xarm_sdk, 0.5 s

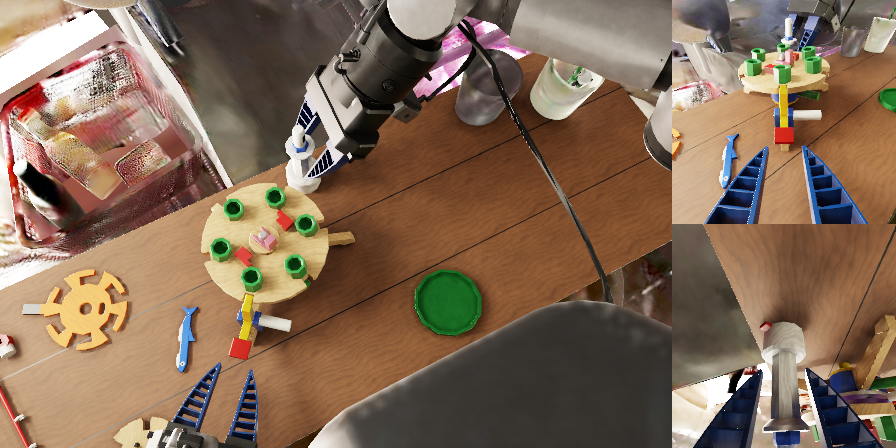R 465 -102 209, 4 52 -85, -100 8 0, 42. L 248 91 206, 74 -60 -29, -63 -78 0, 33. Camera 131 19 878, 32 -16 -93, -45 -89 0
right.set_servo_cartesian([464.6, -101.9, 208.7, -179.8, 31.4, -94.6])
right.set_gripper_position(346)
left.set_servo_cartesian([247.9, 91.3, 205.7, 179.5, -73.1, -38.5])
left.set_gripper_position(277)

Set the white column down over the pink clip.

right.set_servo_cartesian([464.8, -97.1, 197.9, -180.0, 31.0, -94.8])
right.set_gripper_position(0)
left.set_servo_cartesian([247.8, 91.3, 205.6, 179.8, -73.1, -38.8])
left.set_gripper_position(282)
